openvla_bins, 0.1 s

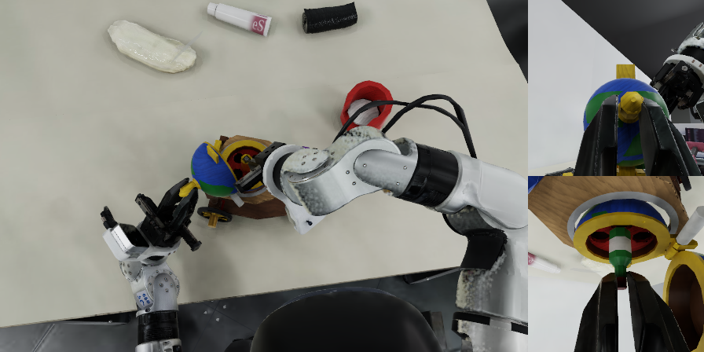R -10 -21 547, -40 -14 91, -78 58 -25, 7. L -103 20 515, 50 -69 -53, 65 70 -30, 14. Camera 686, 0 -37 -93

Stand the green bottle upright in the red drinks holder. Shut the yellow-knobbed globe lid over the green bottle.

128 128 128 128 128 128 0 128 128 128 128 128 128 0
